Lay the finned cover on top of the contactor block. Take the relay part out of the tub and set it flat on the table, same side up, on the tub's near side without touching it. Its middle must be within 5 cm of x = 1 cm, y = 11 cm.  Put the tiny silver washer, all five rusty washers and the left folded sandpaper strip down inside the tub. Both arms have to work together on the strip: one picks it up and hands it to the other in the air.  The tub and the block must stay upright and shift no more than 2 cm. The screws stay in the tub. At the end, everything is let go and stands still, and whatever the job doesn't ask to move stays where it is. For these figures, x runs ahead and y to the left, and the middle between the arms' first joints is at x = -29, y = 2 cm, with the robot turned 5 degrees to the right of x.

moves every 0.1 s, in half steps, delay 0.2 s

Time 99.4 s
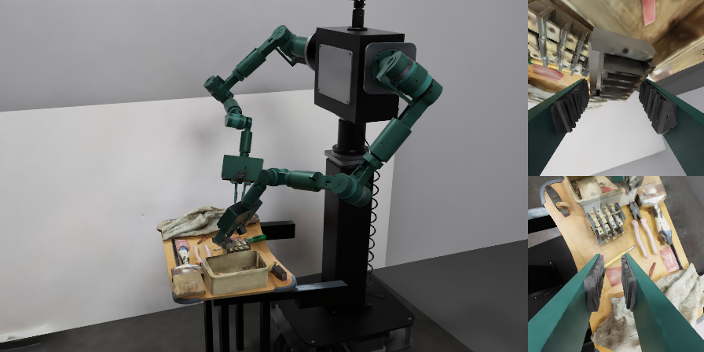C521 R475700717489588454401492508019e456618815 L465712671453583529444497417055e556639607

L530512539497520497490
L511520515
L504514506
L503504503e489490496
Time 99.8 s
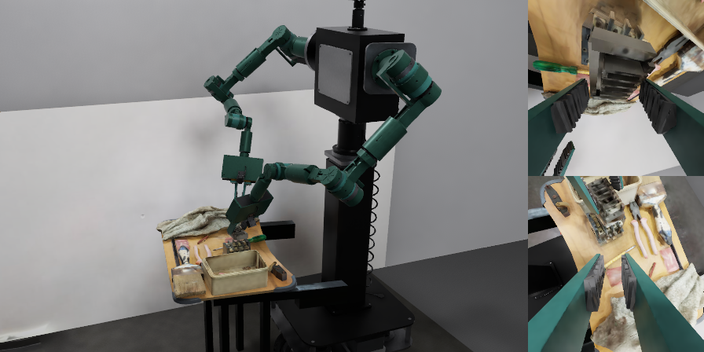C521 R475700717489588454401492508019e456618815 L474713685461585536428497431055e549635607

Le488490493
hold
hold
hold
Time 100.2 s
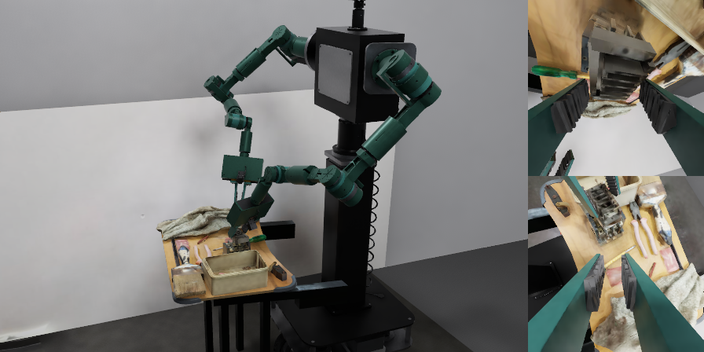C521 R475700717489588454401492508019e456618815 L475715685462586535428496431055e548634607

hold
hold
L498504499
L496508499
L496508499
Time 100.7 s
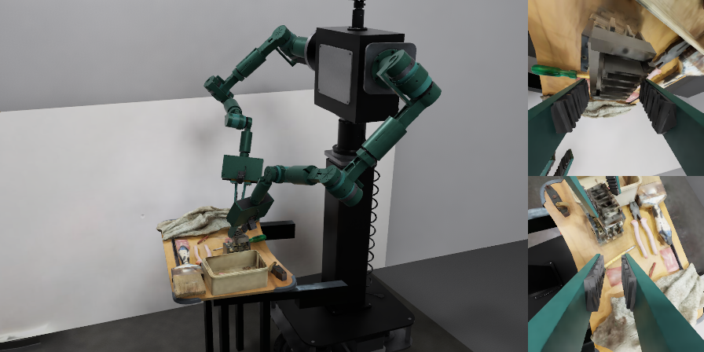C521 R475700717489588454401492508019e456618815 L474715685462585535428496431055e548634607

L498508499e474478490
L500510500e469472486
L496502500
L500504500
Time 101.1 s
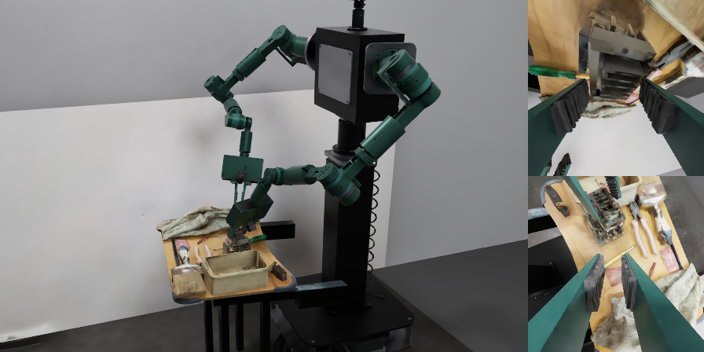C521 R475700717489588454401492508019e456618815 L474716686462585536428497431055e546633607

L500506500
L501508498e477478493
L501508498e473474492
L499508497
